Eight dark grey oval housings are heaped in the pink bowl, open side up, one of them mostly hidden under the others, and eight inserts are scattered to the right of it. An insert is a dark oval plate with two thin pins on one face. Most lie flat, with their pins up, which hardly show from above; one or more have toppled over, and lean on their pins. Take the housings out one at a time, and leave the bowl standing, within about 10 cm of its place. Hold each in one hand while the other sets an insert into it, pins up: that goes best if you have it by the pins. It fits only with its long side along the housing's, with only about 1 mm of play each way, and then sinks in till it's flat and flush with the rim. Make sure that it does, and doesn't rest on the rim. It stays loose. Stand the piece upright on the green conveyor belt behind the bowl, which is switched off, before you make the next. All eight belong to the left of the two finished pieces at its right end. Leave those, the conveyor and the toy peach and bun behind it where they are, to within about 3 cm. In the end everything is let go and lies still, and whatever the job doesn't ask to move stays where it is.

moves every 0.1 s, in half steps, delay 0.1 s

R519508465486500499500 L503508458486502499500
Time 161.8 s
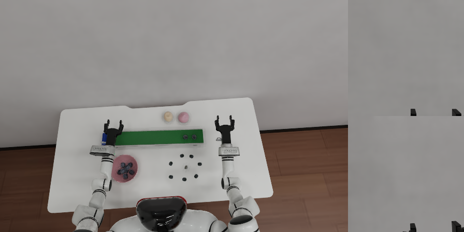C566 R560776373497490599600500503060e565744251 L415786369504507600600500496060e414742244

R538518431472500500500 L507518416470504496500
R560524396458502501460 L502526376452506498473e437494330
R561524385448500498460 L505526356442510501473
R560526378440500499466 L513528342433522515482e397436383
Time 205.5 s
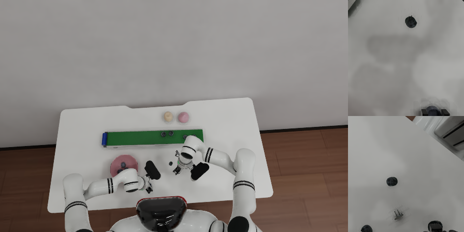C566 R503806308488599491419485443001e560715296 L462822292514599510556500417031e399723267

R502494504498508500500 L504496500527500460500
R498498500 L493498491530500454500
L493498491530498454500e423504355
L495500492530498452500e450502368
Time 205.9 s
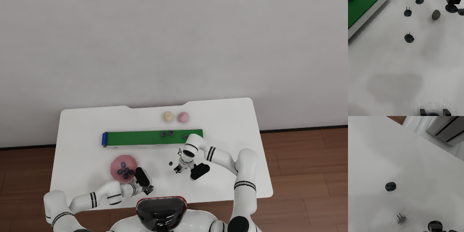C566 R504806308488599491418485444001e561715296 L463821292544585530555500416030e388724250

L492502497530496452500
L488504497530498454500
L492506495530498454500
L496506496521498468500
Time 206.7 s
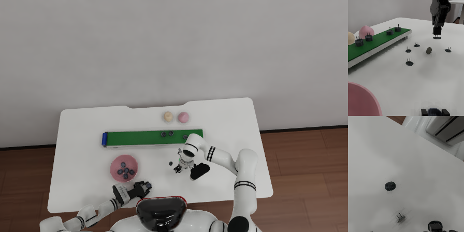C566 R503805309488599491418485444001e561715296 L462822291570553548556500417023e388730235

L504500500500500500495
L504500500500500500495
L504498500500500500495
R465498491 L502492500500500500505
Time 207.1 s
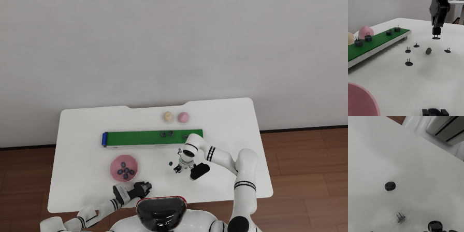C566 R503805308488599491418485445001e558715296 L462822291570553548556500417023e388729234

R429496482 L502488500
R396496476 L496466500
R390496475 L496446500
R388500469 L496450502e474472476
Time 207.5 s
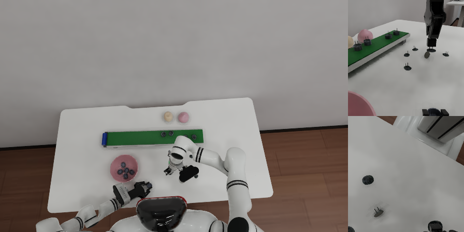C566 R486804304488599491418484445001e546715297 L463816291570553548556500417023e386727233

R393506463 L496468502e486482479
R416514465 L494488500
R438516469 L496496500
R473512486 L496502500
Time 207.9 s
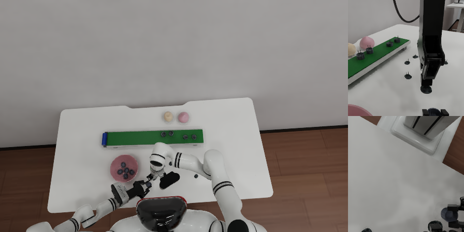C566 R468806297488599490418484445001e531715295 L463811291570553548556500417023e383724230

R490504495
hold
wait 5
R491502485500506500500
R480504468500512500500
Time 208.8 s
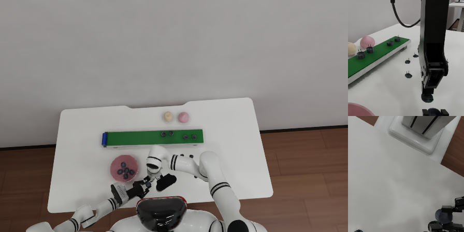C566 R466807296487599492416485448001e527716293 L462812291570553548556500417023e382724230

R475506464
R478508474
R489510491e488484503
R496512496e493482507
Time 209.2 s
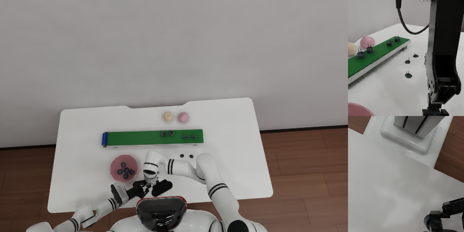C566 R462808291487599491415484449001e525716292 L462812291570553548556500417023e382724230

R502508504
R504506504
hold
R504502500
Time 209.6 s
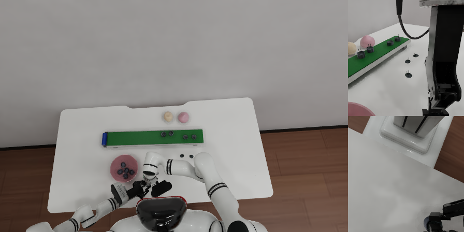C566 R463809291487599492415484449001e524714293 L462812291570553548556500417023e382724230

R504502500e501484510
R506502502e501480512
R504500506
hold
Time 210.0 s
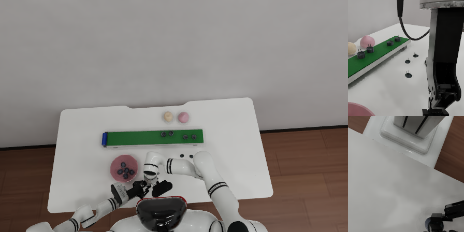C566 R463810291487599491415484449001e524713294 L462812291570553548556500417023e382724230

R502500500502500500514
R502500500502500500509
R500498500500498500506e495484508
R500496500e493480507
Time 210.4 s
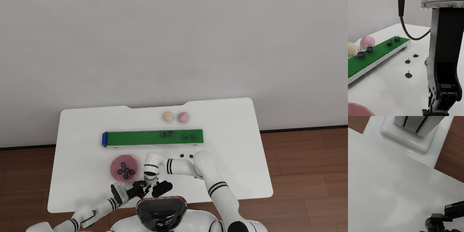C566 R463810291487599491416484449009e524711295 L462812291570553548556500417023e382724230

R500482504
R500472502
R506472506
R511474515
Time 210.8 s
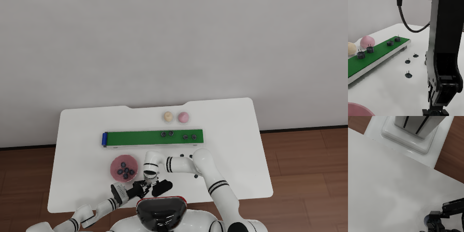C566 R464806292487599491416484448009e525708296 L462812291570553548556500417023e382724230

R511484517
R507492513
R507496511e504486506
R507496513e503484508
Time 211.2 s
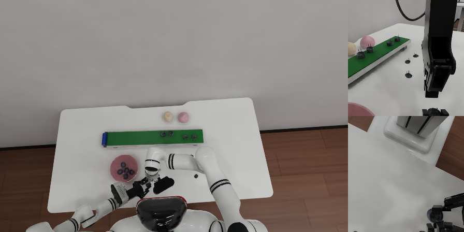C566 R465803295487599491416484448009e526706298 L462812291570553548556500417023e382724230

R507498517
R505498510
R504500506
hold
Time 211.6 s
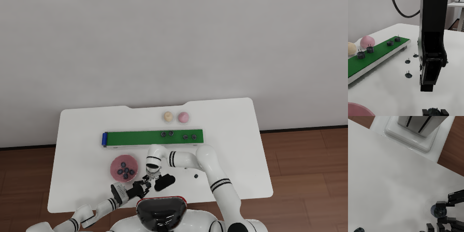C566 R466803297487599492416484448009e527704299 L462812291570553548556500417023e382724231

hold
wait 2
R533494489500498500505 L503486536500498500500
R566488479500498500505 L508474573500494500500
R578512528508472495500 L510466605500486502500
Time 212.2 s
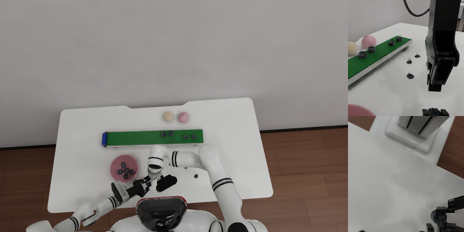C566 R472802295487599491416484448013e531704300 L463809298569553549558500419023e383724233

R568536578515448491500 L509472613500478502500
R564546605517442489500 L515480618500474500500
R560546603515440487500 L519490618500472500500
R549540584509456489500 L517496620500472500500
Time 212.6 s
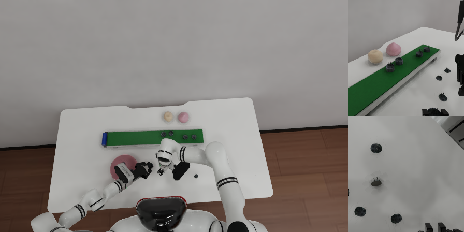C566 R487811316497600499450498414013e534705300 L465806325557554562573500432023e389729241

R541534567505474492500 L515500618500472498500
R519518536502490496500 L515502618500474498500
R503506508 L517504618502476498500
R494502496 L517504616502486498500
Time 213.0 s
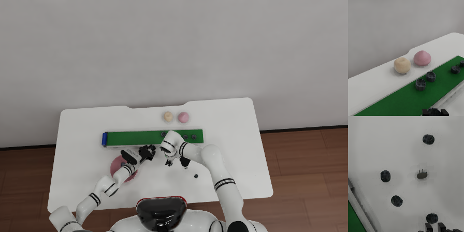C566 R491814322500600501457501410013e532707299 L467806348546553571584500446023e401735252

R496500498 L517510612500494500500
R496500498 L510522577
R496498498 L509534535
L504536506
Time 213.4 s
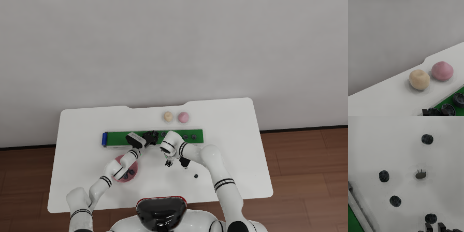C566 R491814322500600501457501410013e532707299 L468810361545553572585500447023e410734263

L502520502
L504508500500500498514
L504504500500500498514
L502502500500500500510
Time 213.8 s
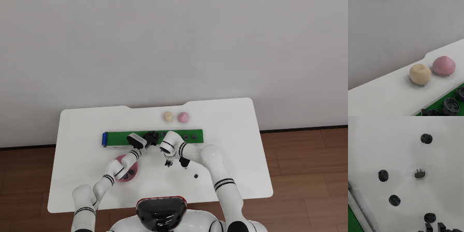C566 R491814322500600501457501410013e532707299 L468813362545553572585500448034e413734265

hold
hold
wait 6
L493476489
L488454479
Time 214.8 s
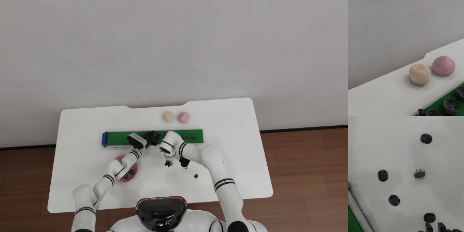C566 R491814322500600501457500410013e532707299 L469811361545553572585500447035e410734263

L457448454495502510500
L433456432488504519500
L412474415479508532494
L407488406473512542494
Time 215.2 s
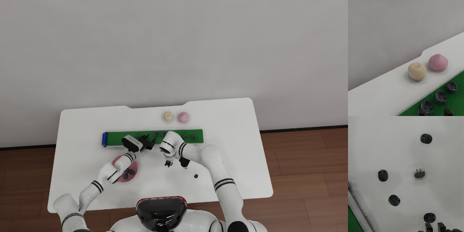C566 R491814322500600501457500410013e532707299 L459802348540564566583505444034e396728257

L403496402466516545500
L405492404464518547500
L403490406464520547500
L407490406462520545500
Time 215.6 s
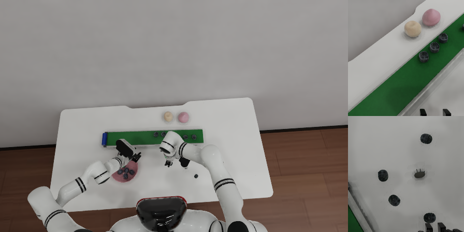C566 R491814322500600501457500410013e532707299 L441802328522588542572514432030e384710262

L405504408463518541500
L407516410465518535500
L422530426474512524500
L436538445485506517500
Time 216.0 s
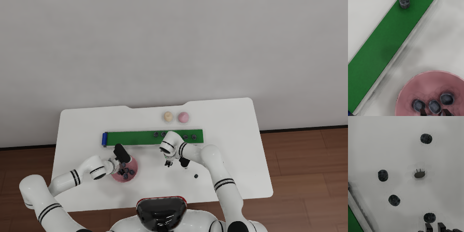C566 R491814322500600501457500410013e532707299 L423806308503599517558512420030e382699268

L466526471493502507500
L485510489
L498500502
hold
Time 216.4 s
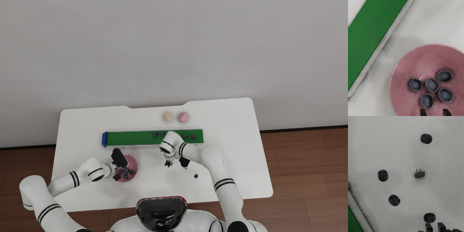C566 R491814322500600501457500410013e532708299 L420808306501599514557511419030e382699268

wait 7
R500530500500498500500 L503524508498510500500
R500558500500496500500 L509550517496518500500
R500554496 L511554511498510500500
R502536498 L510544505
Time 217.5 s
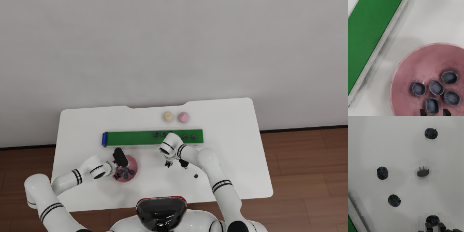C566 R491821322500600501459501409013e529711296 L420815309501599514551511415030e384702269

R502516500 L506530500
R500506498 L502520498
R500502498500500502486 L504510498498502500487
R500502498500500502486 L502506496498502500487
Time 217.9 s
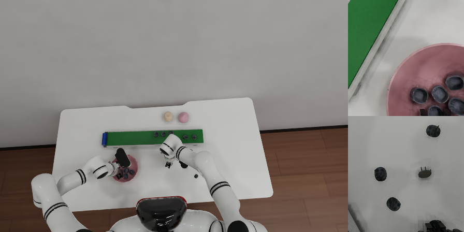C566 R490823322499600500459500409003e527713294 L421819309501599513551511415025e386706270

R502502502500500500494 L504504496498500500492e499510492
R504502504 L504502496500500500495e499510492
L502502496500500498495
L502502496500502500495
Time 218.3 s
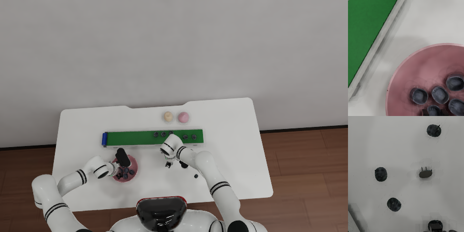C566 R491823322499600501459501409001e527713295 L421820309502599514551511415023e386707269

L500502498500500500505
hold
hold
hold
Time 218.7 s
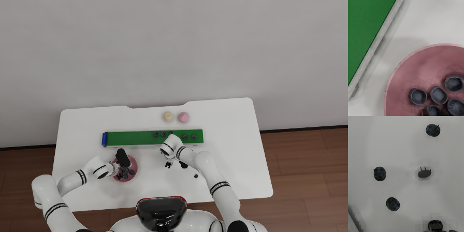C566 R491823322499600501459501409001e528713295 L421820309502599514551511415023e385705269

R500494500 L502456496
R500488500 L505412492
R502480502 L531392488505500488500
R504476504 L554394478508500479500
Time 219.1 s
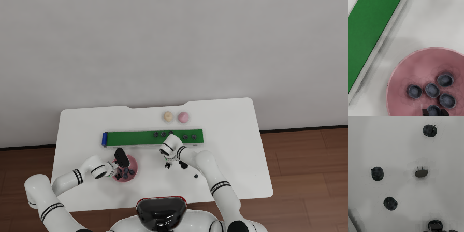C566 R490822321499600500458500409001e529712296 L424806307504599514552510415023e382701267

R502472504500500500500 L588438457508498473500
R502472502500504500500 L612478451510496471500
R498470498500508502500 L631504440511500469500
R493470493500510502500 L635508443511500469500
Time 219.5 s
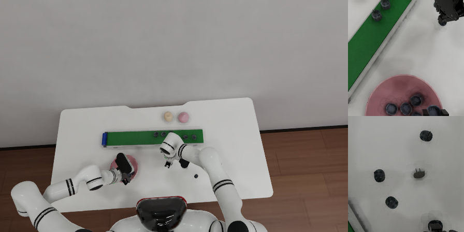C566 R490816320498600499454499411001e532709298 L447800297525594523556505417023e380705259

R489474491498514504500 L614544451508500471500
R485476487498516504500 L592578459506500472500
R485480483498518504500 L544600475501498484500
R481484480498516504500 L517600489498498494500
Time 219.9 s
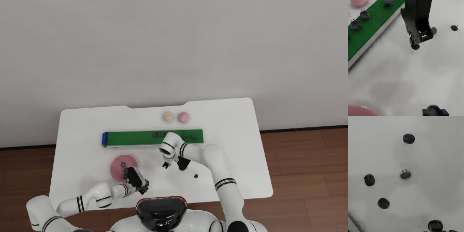C566 R487812317496600498444496417001e534707300 L461813291538589526556500417023e383719251

R481486482496516504500 L502570500
R481486482496518506500 L504540498
R481486480496520506500 L506514500500500498514
R482486478496518504500 L502504500500500498507
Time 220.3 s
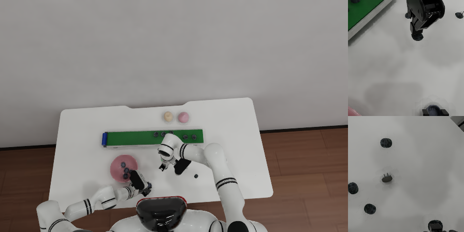C566 R483809313492600495433491427001e535706300 L461823291538589526557500418029e385724246

R481486480496518504500 L504496500511500483500
R481486480496518504500 L504492502523500468500
R481486480496518504500 L490500497525498464500
R479486480496516504500 L492500499525500464500
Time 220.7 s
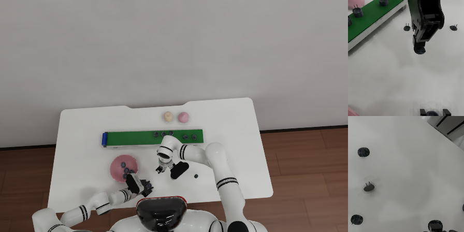C566 R480807308489599493423487437001e535705301 L463822291556573538556500417030e385725240

R479488480498514504500 L494502498525500464500
R479488480498514504500 L498502500525500464500
R479490480498508502500 L502502498516500475500
R477492484500504502500 L502502500509500487500
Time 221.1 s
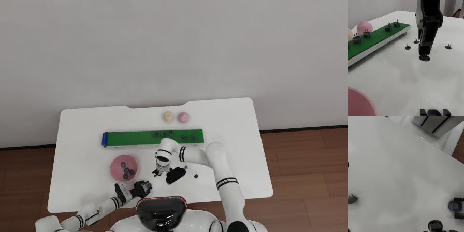C566 R476806304487599492419485444001e535705301 L462822291568556547556500417030e387728235

R476496480 L504498502505500492487
R476500480 L502500498500500498487
R477502482 L502492500500500500492
R479502486 L502484500500500498495e493496481
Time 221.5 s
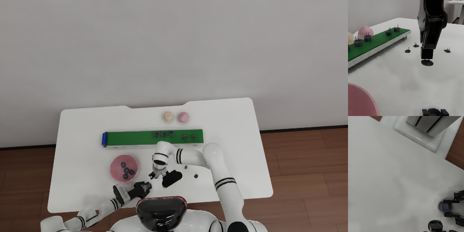C566 R472805300486599492418484445001e532705300 L463822291570553547556500417023e388729234

R483504491 L498462502500500500495e478480474
R485504491 L496444502502500500495
R487504493 L498446504502500498505
R486504495e482492497 L496466502
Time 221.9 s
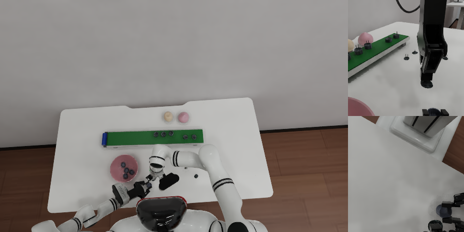C566 R468806298486599492418484444001e529705299 L463813291571553547555500417023e384726231

R488504497e484490499 L496482502
R492504497 L498492504
R496502498 L498498504
L498496504
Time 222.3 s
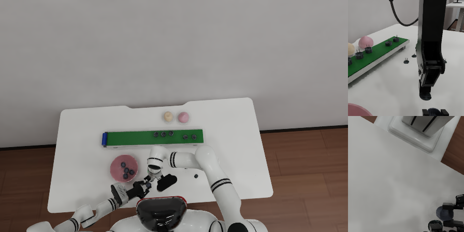C566 R467807297486599492418484444001e527704299 L462812291571553547555500417023e383724231

L498496504
L498496504
hold
hold
